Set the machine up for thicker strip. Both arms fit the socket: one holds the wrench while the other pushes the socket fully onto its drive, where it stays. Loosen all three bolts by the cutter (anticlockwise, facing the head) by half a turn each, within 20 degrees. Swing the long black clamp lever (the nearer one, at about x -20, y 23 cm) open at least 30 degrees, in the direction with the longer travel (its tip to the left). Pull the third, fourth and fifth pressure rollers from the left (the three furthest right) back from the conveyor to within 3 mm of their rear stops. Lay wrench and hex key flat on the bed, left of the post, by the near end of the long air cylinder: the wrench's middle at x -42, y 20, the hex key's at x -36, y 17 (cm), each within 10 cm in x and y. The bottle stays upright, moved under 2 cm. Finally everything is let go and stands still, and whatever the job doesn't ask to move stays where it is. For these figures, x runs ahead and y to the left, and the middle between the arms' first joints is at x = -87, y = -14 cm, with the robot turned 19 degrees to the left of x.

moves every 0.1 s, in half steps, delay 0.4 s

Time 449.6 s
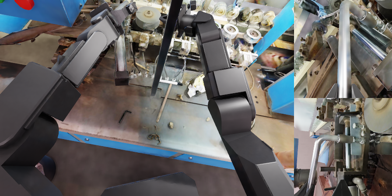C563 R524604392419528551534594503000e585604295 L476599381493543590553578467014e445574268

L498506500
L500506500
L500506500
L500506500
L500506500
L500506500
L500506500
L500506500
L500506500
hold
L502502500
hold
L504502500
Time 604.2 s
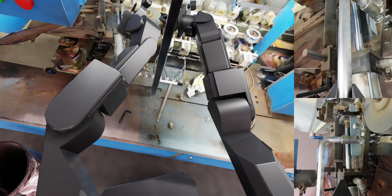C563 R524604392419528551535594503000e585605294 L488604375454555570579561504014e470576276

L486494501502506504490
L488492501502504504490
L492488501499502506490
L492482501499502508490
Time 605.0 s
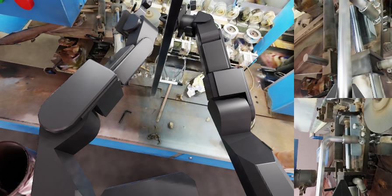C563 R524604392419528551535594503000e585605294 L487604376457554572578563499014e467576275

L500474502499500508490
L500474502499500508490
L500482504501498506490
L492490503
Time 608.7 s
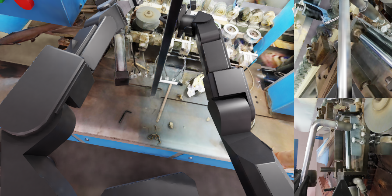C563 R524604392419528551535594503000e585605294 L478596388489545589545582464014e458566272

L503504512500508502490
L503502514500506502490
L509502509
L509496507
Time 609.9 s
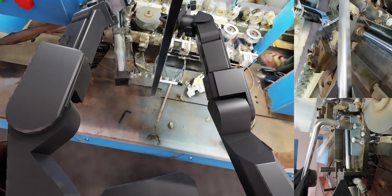C563 R524604392419528551535594503000e585605294 L473596391496545589539583460014e462565273

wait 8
L500504500
L500506500500502498490
L500510500498504498490
L496514498
L492516499
L496518498
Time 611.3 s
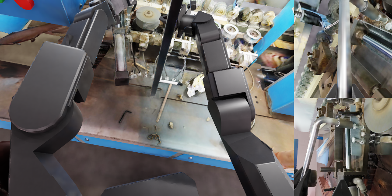C563 R524604392419528551535594503000e585605294 L474596391496544590538583460014e463565273

L494520497
L494522497
L494522497
L494522497
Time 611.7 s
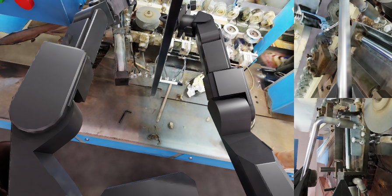C563 R524604392419528551535594503000e585605294 L475596392498544590538583460014e463565273

L492522497
L492520497
L490520497
L488518497
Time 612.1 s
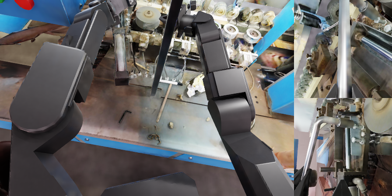C563 R524604392419528551535594503000e585605294 L475597392498544590539583460014e463565273

L486520497
L484520499
L484520499
L482520498
L484518499
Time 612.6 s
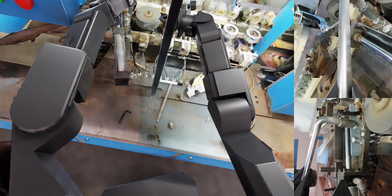C563 R524604392419528551535594503000e585605294 L475597392499544590539583460014e463566273

L486518497
L488514497
L490508499
L490506499
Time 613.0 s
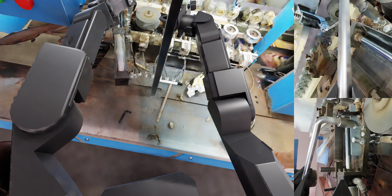C563 R524604392419528551535594503000e585605294 L474597392499544590539583460014e463566273

L494506497
L494506497
L496504500
hold
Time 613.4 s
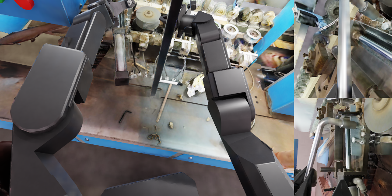C563 R524604392419528551535594503000e585605294 L474599392499545589539582459014e463566273

L502496500
L502496500
L502496500
L502496500
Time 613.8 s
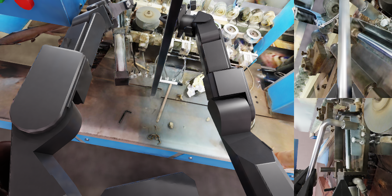C563 R524604392419528551535594503000e585605294 L473600391499545589539582459014e462567273

L502496500
L502496500
L502496500
L502496500
L502496500
L502496500
L502496500
L504500498500500498490
L508504497500496498490
L511508493502492496490
L511512491503488494490
L505516492501492494490
L509516491501492492490
L509516489503486492490
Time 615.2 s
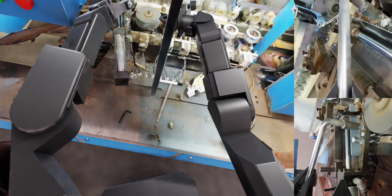C563 R524604392419528551535594503000e585605294 L474599391496545589539583460014e462567273

L509516489503488490490
L513516489501488488490
L513516489501484488490
L515514489501484490490
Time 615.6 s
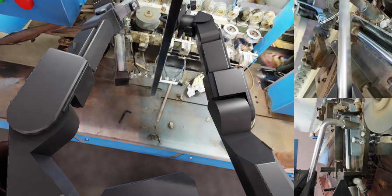C563 R524604392419528551535594503000e585605294 L476600390489543589543583465014e460568273

L519514490501484488490
L519514490501482486490
L519514492499484488490
L517512493499486488490
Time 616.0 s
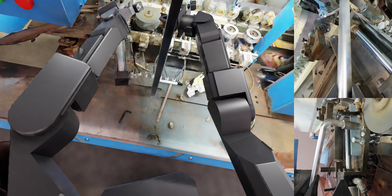C563 R524604392419528551535594503000e585605294 L478602388482542589549582471014e459571273

L517512493499484486490
L516514495499486488490
L516512495499486488490
L514512495499486488490
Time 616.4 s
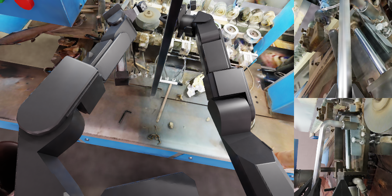C563 R524604392419528551535594503000e585605294 L481603386474542587557579479014e461573274

L512512497499490490490
L508512499499492492490
L506512501499494494490
L506512501499498494490
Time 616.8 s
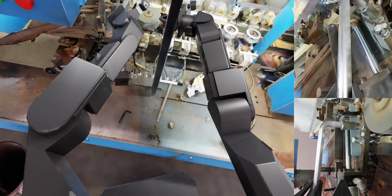C563 R524604392419528551535594503000e585605294 L483603385468543584563576485014e464574275

L502512500
L502512500
L504512500
L502512500
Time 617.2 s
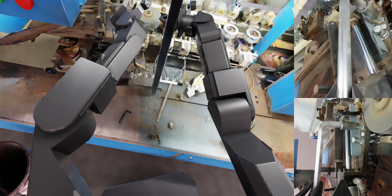C563 R524604392419528551535594503000e585605294 L484603384465544583566575488014e466575275

L504512498
L504510498
L504508498
L504506500
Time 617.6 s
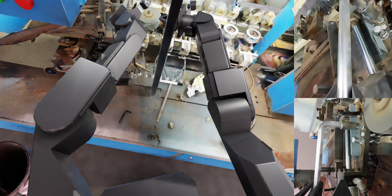C563 R524604392419528551535594503000e585605294 L484603384466544583567573488014e466575275

L504504500
L504502500
hold
L504502498
L504498500
L504498500
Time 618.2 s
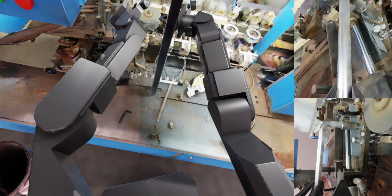C563 R524604392419528551535594503000e585605294 L484604384466545583567573488014e466575275

L504498500
L502498500
L498496502500504500490
L496496502500506502490
L490494503
L486490503500504500490
L482490502500506500490
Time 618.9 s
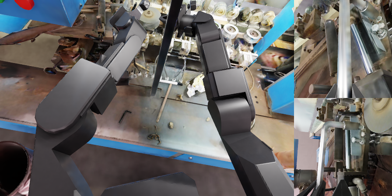C563 R524604392419528551535594503000e585605294 L484605385466545582567573488014e466576275

L478486502
L480486502502502500490
L480482502
L480478502500500500490
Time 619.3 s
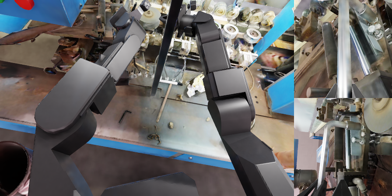C563 R524604392419528551535594503000e585605294 L484605385469546583567573484014e466576275

L480472502
L482468502
L482464502
L482460502502498498490
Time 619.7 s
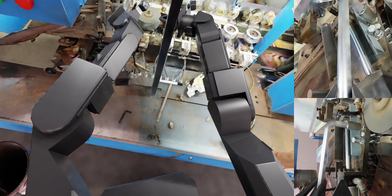C563 R524604392419528551535594503000e585605294 L483605385471547584566573482014e465575275

L484458503
L484458503
L486466503
L484474503
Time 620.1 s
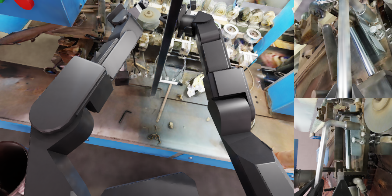C563 R524604392419528551535594503000e585605294 L483603385472548583566573481014e465574275

L484478503
L484482503
L484482503
L484482503
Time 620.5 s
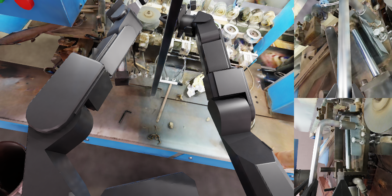C563 R524604392419528551535594503000e585605294 L483600385472548583566572480013e465572274

L486484501
L490486501
L490494501
L490498499
L490500499
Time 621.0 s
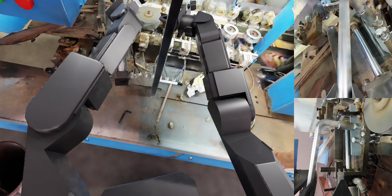C563 R524604392419528551535594503000e585605294 L483599386472548583566572481013e464571274

L494500499
hold
L506500501
L506500501
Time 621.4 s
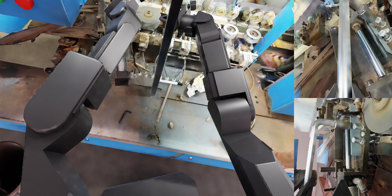C563 R524604392419528551535594503000e585605294 L481598386471547583566573482013e464571274

L506500501
L508500501
L506500501
L506500501
L504500500
L504500500
L504500500
L504500500
L504500500
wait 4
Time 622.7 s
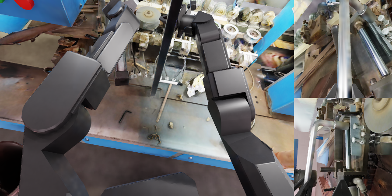C563 R524604392419528551535594503000e585605294 L481598386471547583567573482013e464571274

hold
L496498502498510504490
L494494501497520506490
L482488502499520508490
L462486503499518510490
L462490503499518510490
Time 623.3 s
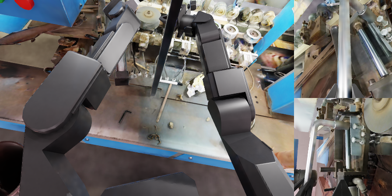C563 R524604392419528551535594503000e585605294 L482598386473547584566573480013e463571274

L470494501499518510490
L466496503499516510490
L459492504501516512490
L453492504501514512490
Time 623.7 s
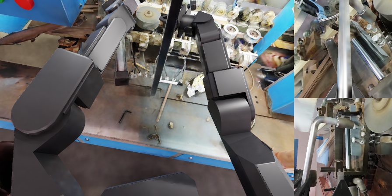C563 R524604392419528551535594503000e585605294 L483596387486548587559574468013e461568273

L453492504499514510490
L455496504499512510490
L457500506499508510490
L463508505499506508490
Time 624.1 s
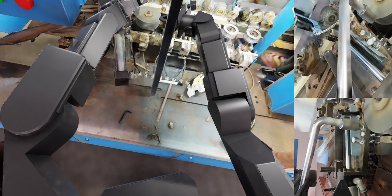C563 R524604392419528551535594503000e585605294 L484596387499548588548577458013e459566272

L467514507499502506490
L477518506499502506490
L484520505499502506490
L492522503
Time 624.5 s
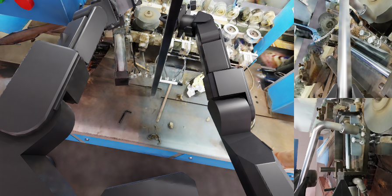C563 R524604392419528551535594503000e585605294 L480595388507549587539579453013e459564271

L494528503498502504490
L494532503496504504490
L492532503496502504490
L488524503
